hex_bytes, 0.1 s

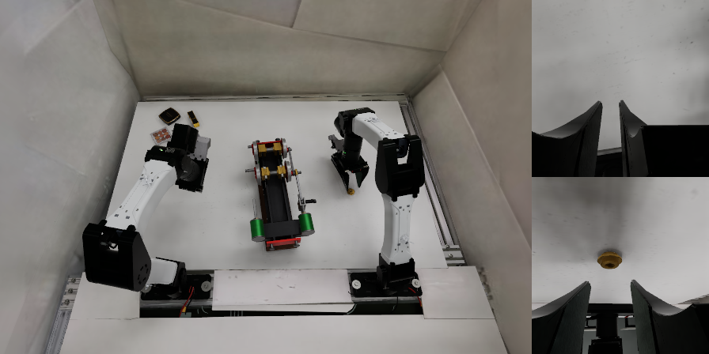R 291 910 511, 7 97 -25, 97 0 26, 43. L -214 813 443, 8 93 37, 98 0 -20, 18. Camera 953, 0 86 51, 100 0 0

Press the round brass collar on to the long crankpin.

80C7FC8388008008008E1800800800800800800CCF
